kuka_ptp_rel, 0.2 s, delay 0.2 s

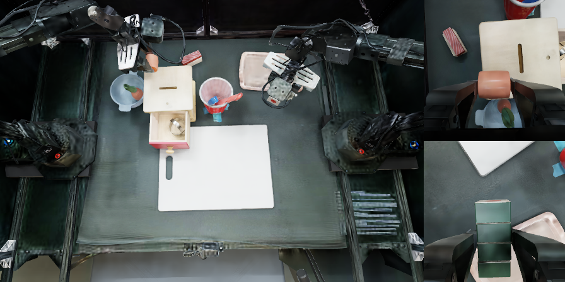R joints -38 -8 34 10 63 -98, 150 -222 111, -11 9 -99, 55 84 2, 36. L joints 42 -5 22 -17 58 51, 214 159 170, -1 -38 -92, -100 4 -1, 40. Camera -185 -16 793, 25 1 -97, -2 -100 -1

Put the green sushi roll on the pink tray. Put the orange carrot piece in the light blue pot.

R: PTP_REL {A1 -6.43, A2 5.42, A3 -3.77, A4 -1.36, A5 0.72, A6 -15.24}
R: GRIP(25.0)
L: PTP_REL {A1 3.63, A2 -3.04, A3 6.95, A4 2.36, A5 -1.07, A6 3.37}
L: GRIP(28.6)
